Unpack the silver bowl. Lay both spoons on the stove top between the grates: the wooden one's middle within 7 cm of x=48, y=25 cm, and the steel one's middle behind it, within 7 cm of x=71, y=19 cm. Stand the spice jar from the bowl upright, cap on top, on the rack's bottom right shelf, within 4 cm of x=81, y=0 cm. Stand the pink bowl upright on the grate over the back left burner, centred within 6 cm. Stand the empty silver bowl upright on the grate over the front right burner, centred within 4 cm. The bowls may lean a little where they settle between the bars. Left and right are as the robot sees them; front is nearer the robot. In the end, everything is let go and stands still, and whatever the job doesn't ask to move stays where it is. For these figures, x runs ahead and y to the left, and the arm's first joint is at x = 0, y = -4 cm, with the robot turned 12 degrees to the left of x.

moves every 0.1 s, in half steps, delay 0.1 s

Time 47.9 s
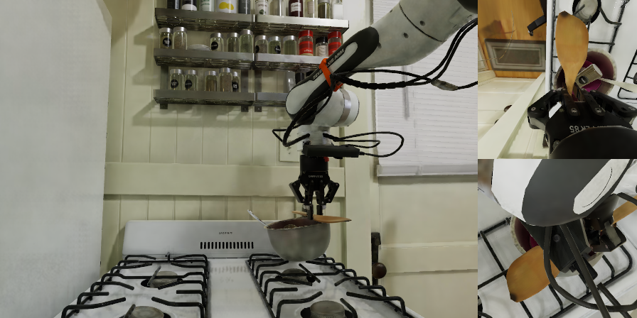C495 R549520456499600500401499483021e599429347

R463422437528504502490
R458452417528506502490
R459478405526508502490
R462496402524508501490
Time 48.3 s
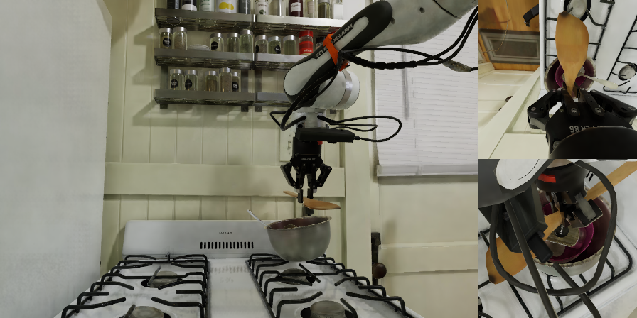C495 R541509450496599513402499482021e602426338

R465504405522508501490
R467508407520508502490
R466510409518508502490
R466512413516508501490
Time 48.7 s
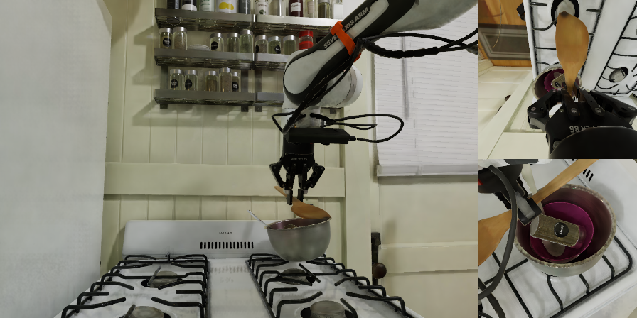C495 R532510436495597523401499484020e606423327

R465512415514508501490
R465514417510508502490
R464518419508508502490
R464520423506508501490
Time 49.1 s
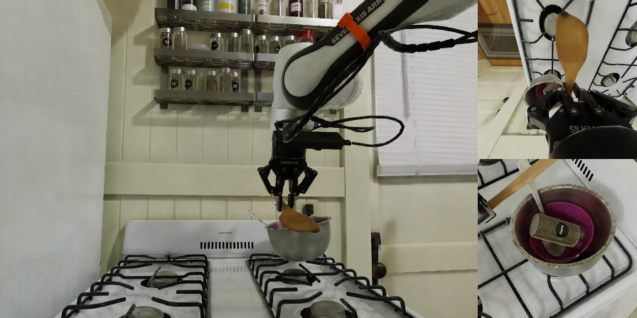C495 R524513423495596528401499485020e608422322

R463522425504508501490
R463526426502508500490
R463530426500508500490
R464534431496508499490
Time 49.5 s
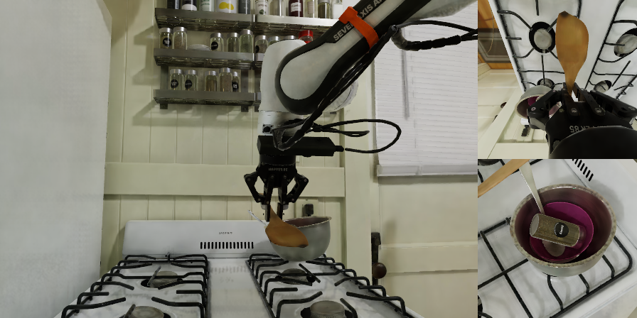C495 R517518413495596527401498486020e607422320

R463538433494508499490
R461546436490508500490
R458552438486508499490
R458560438482508498490
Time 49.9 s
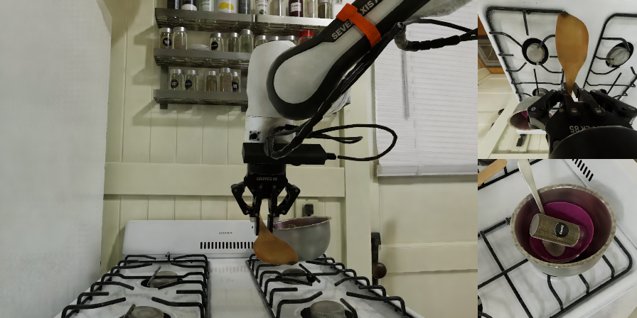C495 R511523403496597524401499488020e605422320

R459566442478510497490
R462572449474510496490
R464574457472510496490
R471552475480508498490
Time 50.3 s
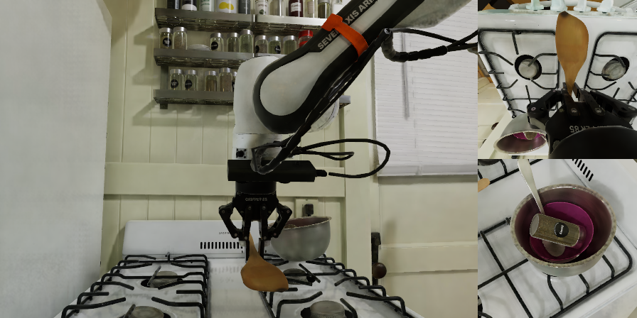C495 R506534393497599514401499489020e601423324

R477548485480506498490
R480544489482506498490
R481540492482504498490
R485534495484502499490
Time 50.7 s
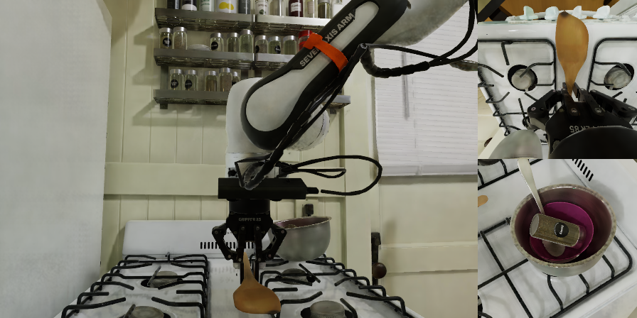C495 R504543390499600505400499492020e596425329

R488528499490502500490
R491522504494502499490
R492518507
R492516507
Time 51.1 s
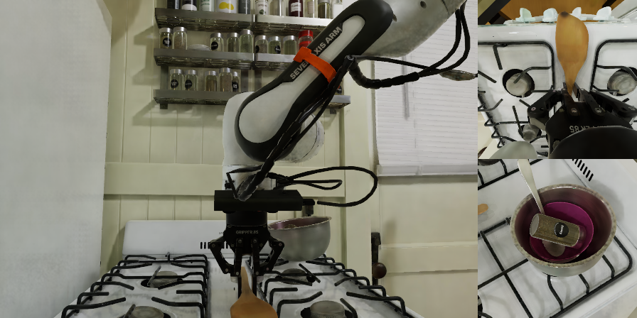C495 R504548389500600501400500493020e593426332

R492516507
R494516507
R494514507
R496508507
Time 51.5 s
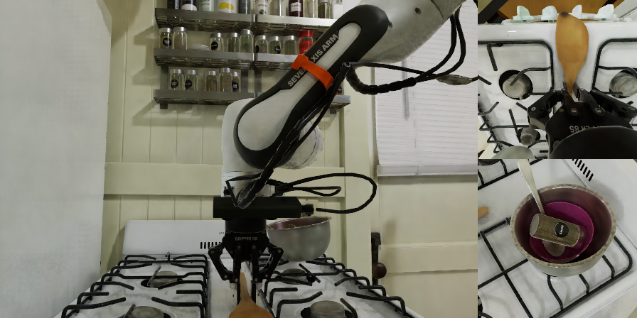C495 R503551389500600500400500493020e592427333

R496504507
R498500508
R498498508
R498498508
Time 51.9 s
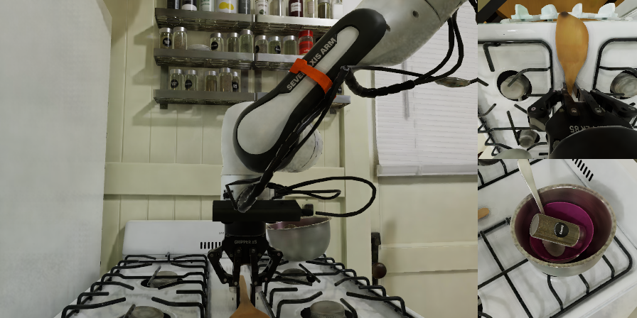C495 R503552389499600500400499493020e591427334

R498498508
R498496508500502500514
R497496505500502500513
R497498503500500500513
R498500500498500500506
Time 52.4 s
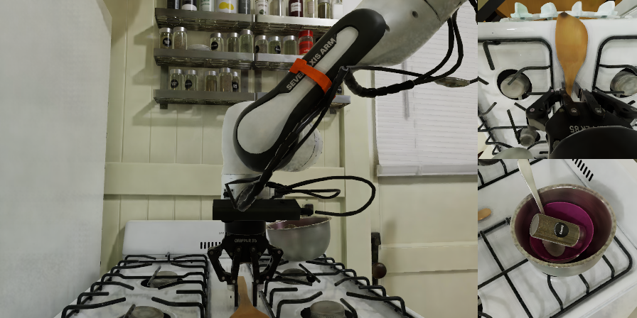C495 R503551390499600500400499493030e591427334

hold
hold
hold
hold
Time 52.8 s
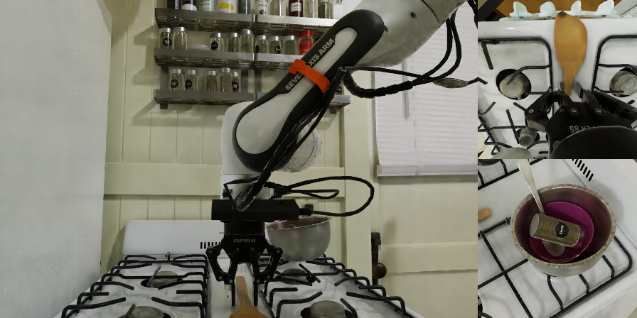C495 R502551390499600500400499493034e591427334

hold
R502498498
R507454506498504500500
R511410515496506499500
R523394538496512501500
R535394557496516501500
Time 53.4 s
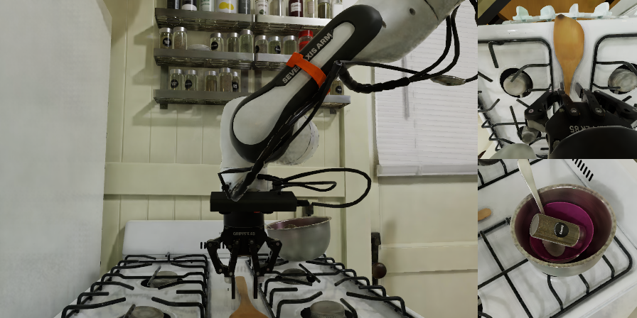C495 R503544392500600498400500497034e592427334

R545416565496518501526
R549436568494518501526
R547450567492516500523
R543456569492516500514
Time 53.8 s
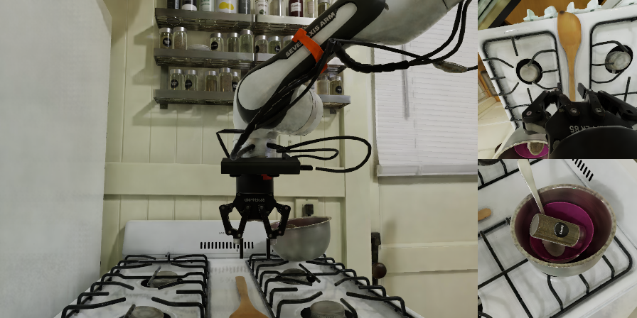C495 R509533402499600496400499506050e596425333

R540456570492516500500
R536458571491518502500
R533462573491518502500
R533464575492518500500
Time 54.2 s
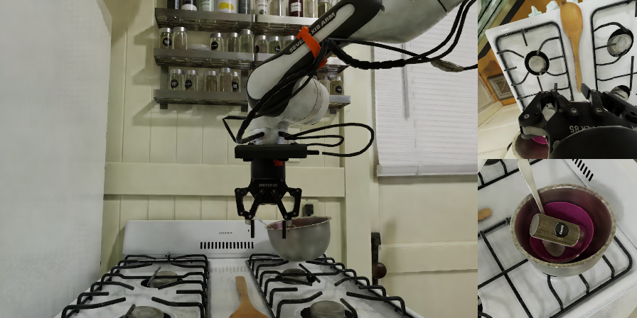C495 R516526413498600493401499515060e597426335

R535468577492516500500
R532468579492516500500
R532470581491516502500
R531470582491518502500
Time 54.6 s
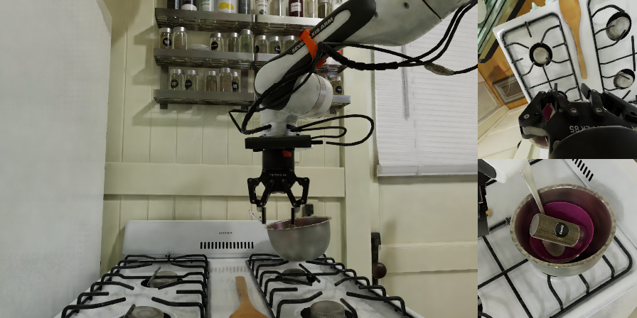C495 R523520426497599489403500526060e597427340

R533472583492518500500
R533474583492518500500
R520484560494512501500
R514488556496512501500
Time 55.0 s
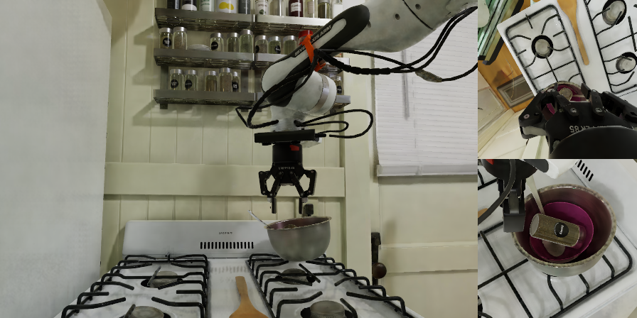C495 R529516436496599487406501534060e596429345

R514490550496510501500
R514488550496510501500
R512490539496508501500
R508496537496508501500
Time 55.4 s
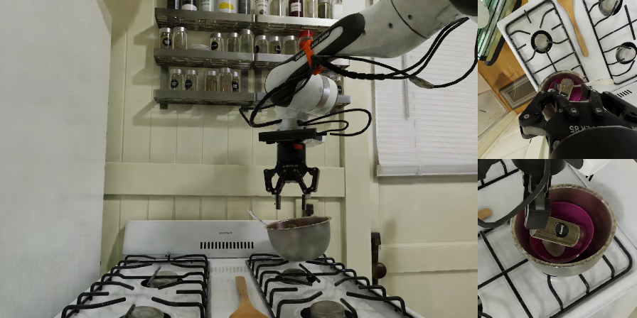C495 R532514443495599485408501538060e596431350

R507502532496508501500
R506504528496508499500
R507506526498506500500
R505504524498506500500
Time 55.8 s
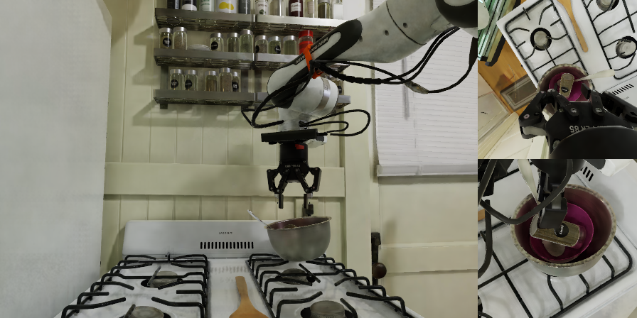C495 R534514447494599484409502541060e595433353

R506504522498506502500
R506502522498508502500
R506502520498508502500
R503502515
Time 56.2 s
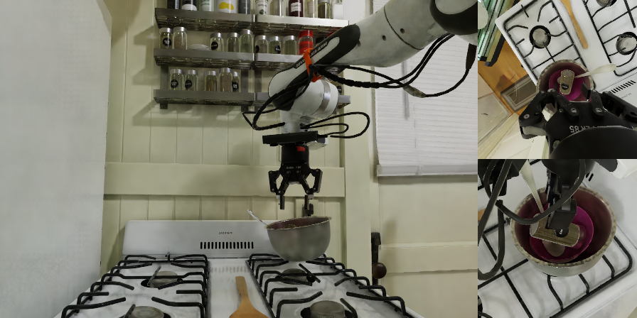C495 R536515450494598483410501543060e595435355

R500500510
R497500505
R497498503
R497498503
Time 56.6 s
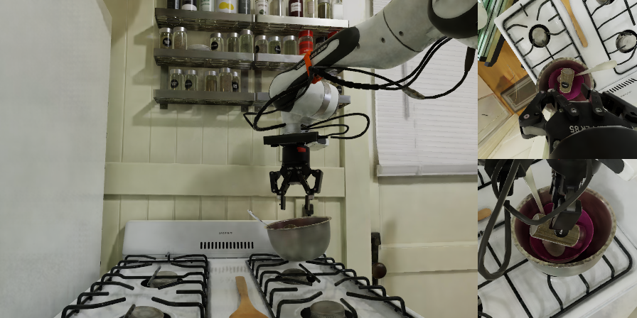C495 R536515451493598483410501543060e594435356

R497500503
hold
hold
hold
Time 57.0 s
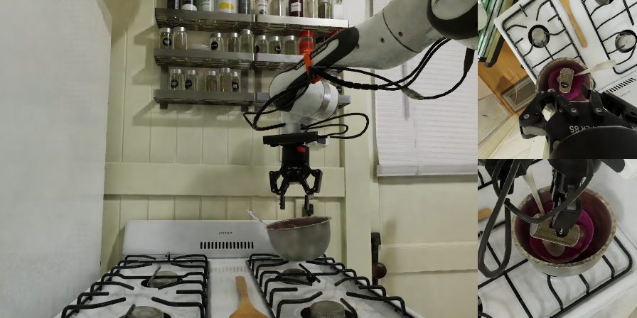C495 R536515451493598483410501544060e594435357

hold
hold
hold
hold
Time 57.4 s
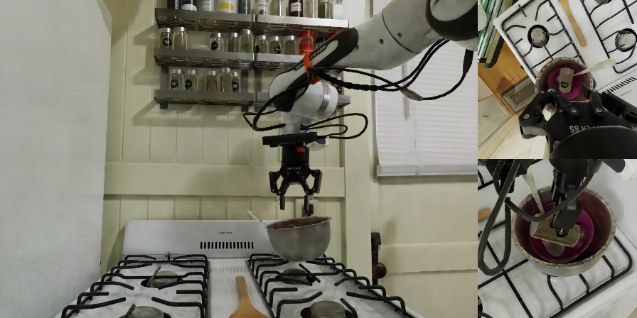C495 R536515452493598483411502545060e594436358

R500522500485500505500
R500544502469500512500
R501564513459498518500
R503576523455496521500
R500560527468496518500
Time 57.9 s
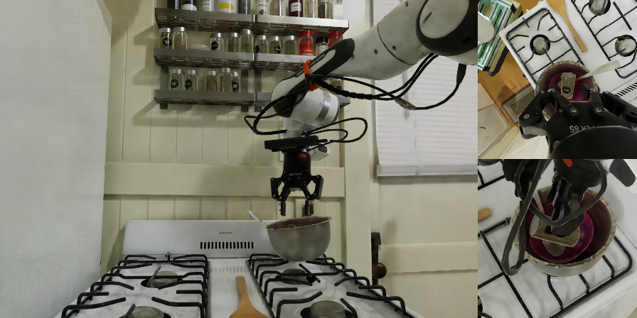C495 R536522450487593465411505546060e593441364

R495536523481496512500
R490512516494496507500
R489510506499494504500
R490516500501494504500
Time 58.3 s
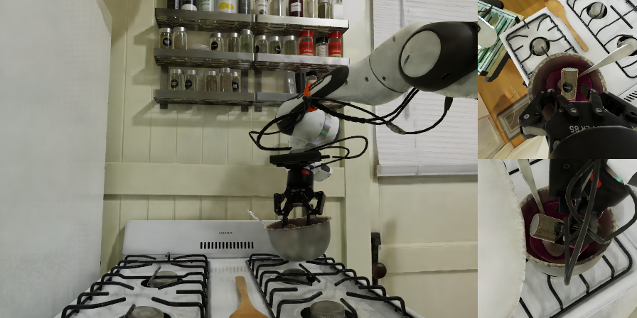C495 R536528453483589458411505546060e593449373

R497528497
R500528500
R498530498
R498528498
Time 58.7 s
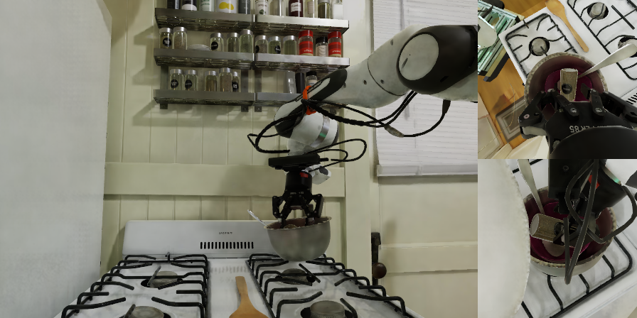C495 R536530452483588456411505545060e592450373

R497528497505498503500
R497528495505498503500
R497528493505498503500
R497528493505498503500
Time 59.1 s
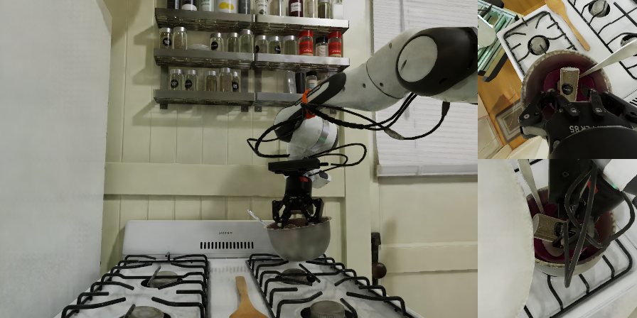C495 R536534452483588456411506545060e592450374

R497524493505498503500
R497518493505498503500
R497512495505496503500
R497510497505496503500
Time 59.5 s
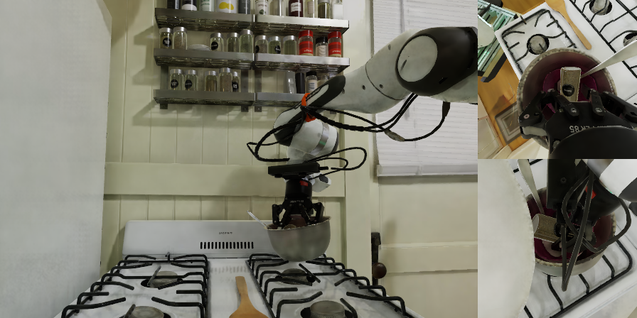C495 R536536451483588456411506545060e592450374

R498508498505498503500
R498508498505498503500
R499506496
R501502494503498503460
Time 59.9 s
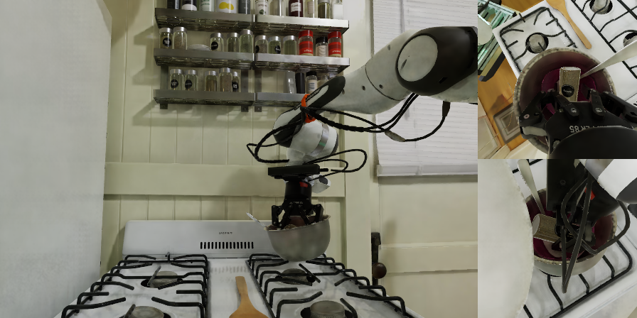C495 R535537452483589457411505545060e592450373

R501498494502500500460
R503496495500500500460
R503496497500500500460
R502498498500500500460
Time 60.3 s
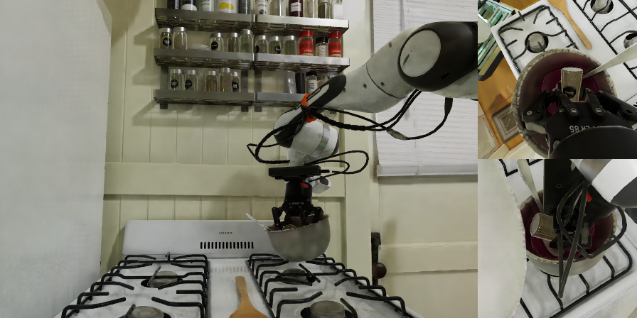C495 R535537451483589458410503544043e592449372

R502498500500500500460
R500498500500500500460
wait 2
R503470507
R503442513
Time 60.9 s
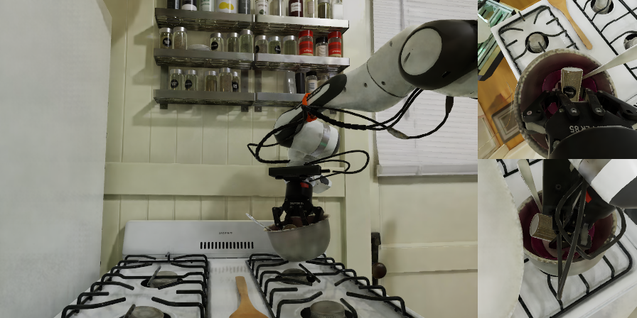C495 R535537451482589458410503544043e592448372

R504424517513498499490
R506416520525498497490
R508422518538496494490
R509432514547496492490
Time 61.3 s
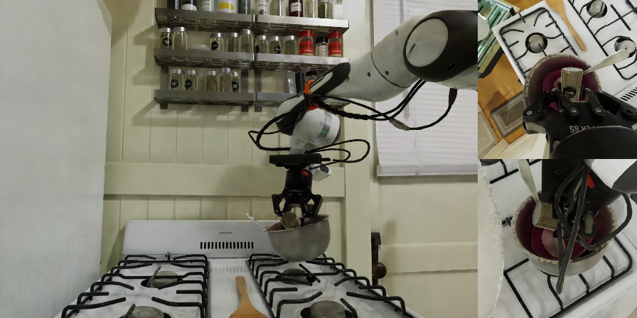C495 R535525455481593467410497544043e594443367

R511438506551494491490
R512442501553496491490
R516442499553496491490
R518440500554498489490
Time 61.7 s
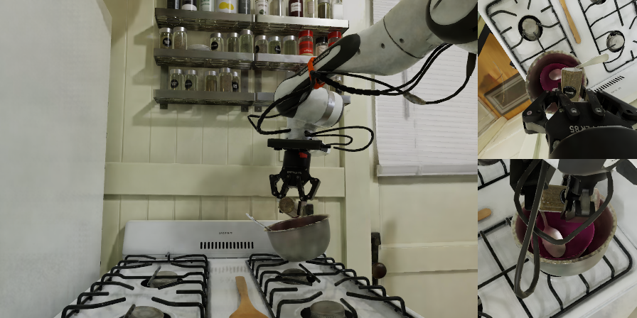C495 R534517457484598490409489540043e596435357

R518438502554500489490
R516434503554500489490
R513432505555500491490
R511428506555502491490
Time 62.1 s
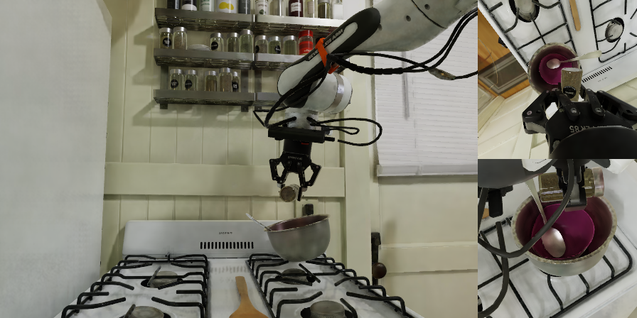C495 R534506459488598518407482533043e600428343

R510424508555502491490
R507420508553502491490
R504416509553502491490
R499412512553502491490
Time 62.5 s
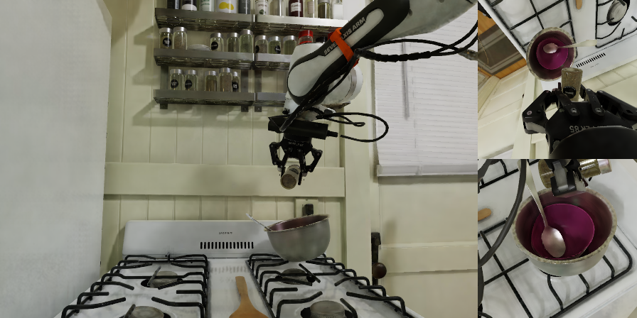C495 R535495461492589545406478527043e605424333

R497406514553502491490
R495402515554500489490
R492394517554500489490
R491386521554502487490
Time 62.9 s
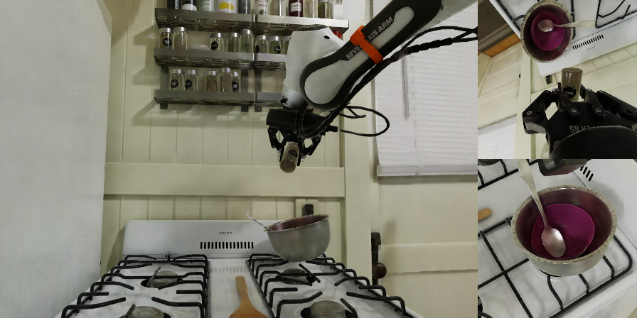C495 R535481463497574568405477520043e608422326

R491374525552502487490
R488364528552502485490
R485350534551502482490
R484338537547502480490
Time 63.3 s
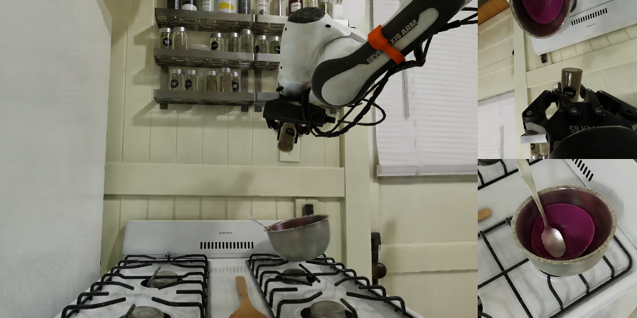C495 R533461464501551586402481512043e610422321

R483332541542502478490
R481328543536502477490
R479326542528502475490
R476328544520500472490
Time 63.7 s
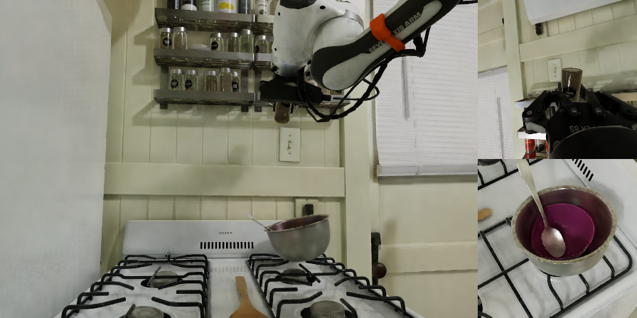C495 R530439466503534594401490507043e609422321

R469330547513496470490
R465336550505494468490
R469386547499498477490
R475434542499500487490
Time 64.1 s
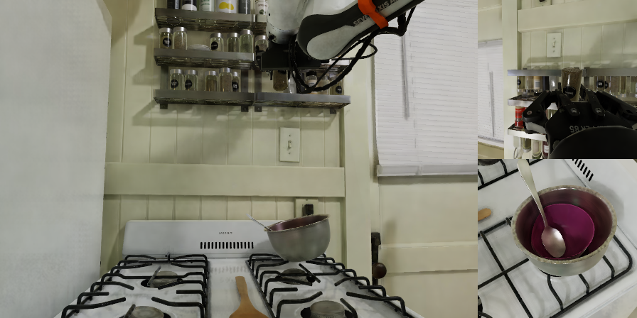C495 R528417467504528596400502504043e608422322

R478474536497502493490
R483492531
R488494526
R491490523
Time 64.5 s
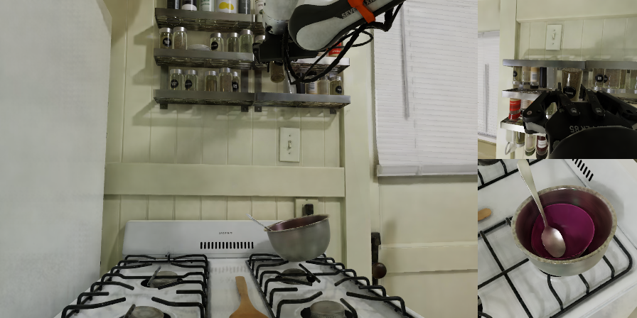C495 R527413470504528596400506503043e605422326

R492484519
R493480513
R497480505
R500484500
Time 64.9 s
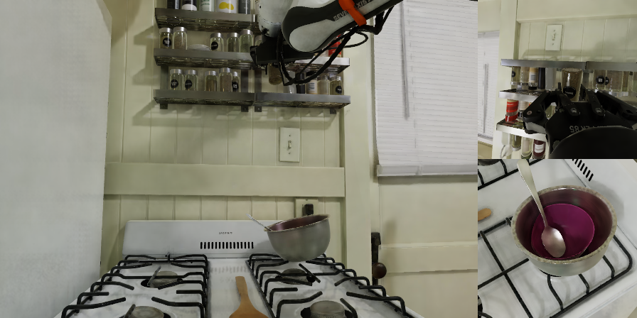C495 R525413472506529595400507504043e603423329

R502490498
R503496497
R503502497
R503504497
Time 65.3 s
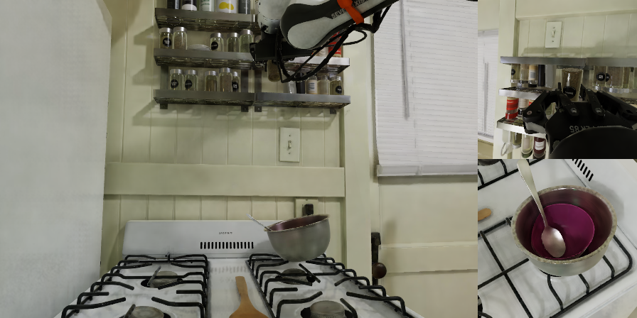C495 R525411473506529596400506504043e603423330

R503504497
R503504497
R503504497
R503504497
R503504497
R503504497
R503504497
R503502497
hold
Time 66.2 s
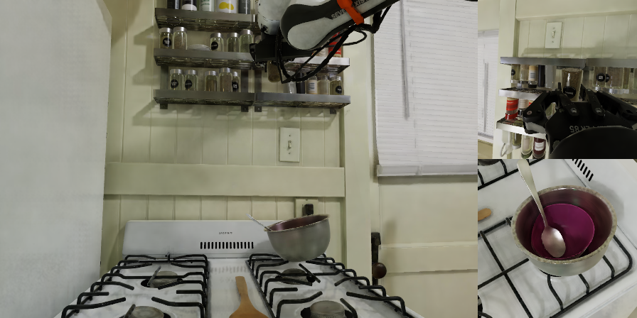C495 R525412473506529596400507504043e603423330

R503498497
R503498497
hold
hold
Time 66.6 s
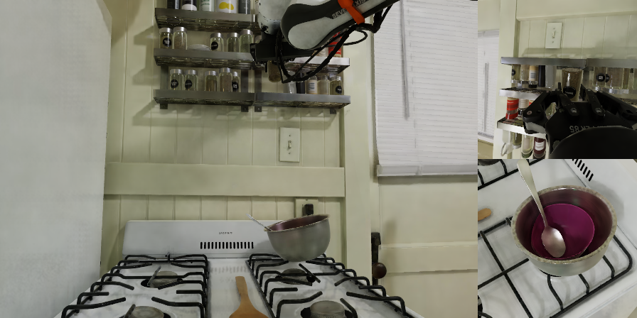C495 R525412472506529596400507504043e603423329

hold
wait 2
R496506518
R495512532
R494516548
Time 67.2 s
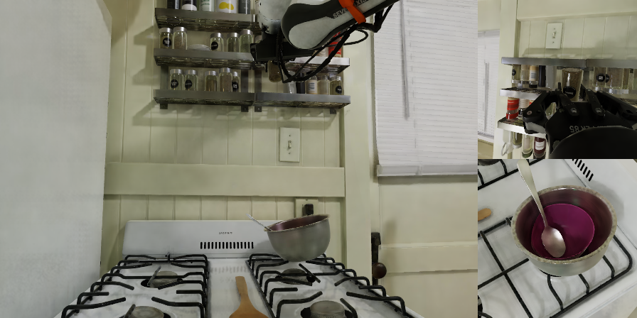C495 R526412472506529595400507504043e603423329

R491518559
R487506559
R484490554505498503490
R482478545509498504490
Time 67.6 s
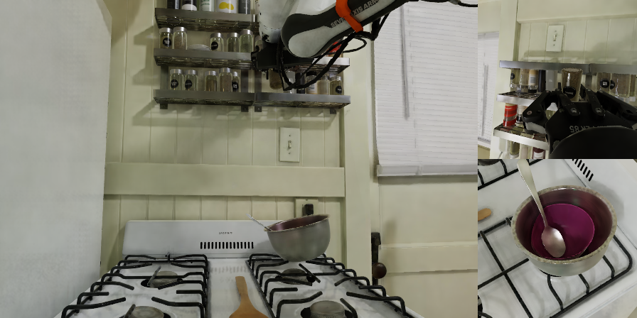C495 R527416477507531595400508505043e602424332

R481472541514498503490
R484474537524498503490
R484480537532498505490
R486488536536498506490
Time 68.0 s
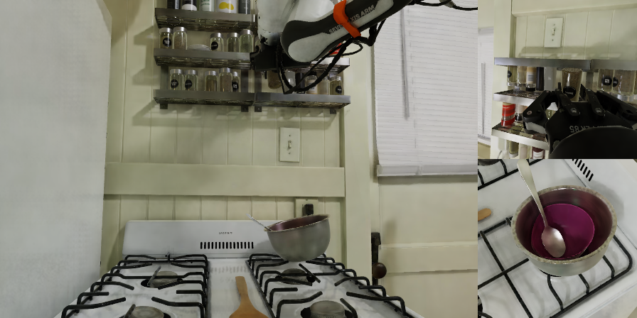C495 R525413480507523597400506506043e601425334

R487498532536498506490
R488500528534496505490
R489500524532496505490
R489502524528496504490
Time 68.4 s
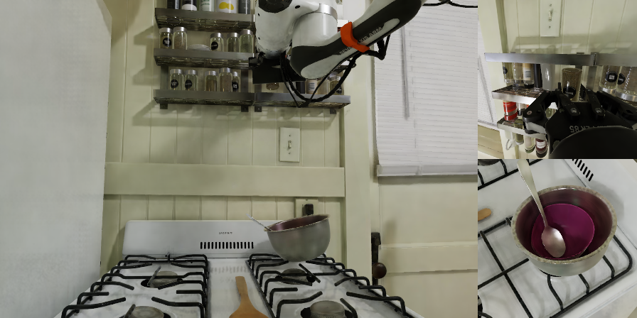C495 R525413484507508599400503507043e601425335

R488504528523496505490
R486504536518496504490
R485504542512496503490
R483500550508496502490
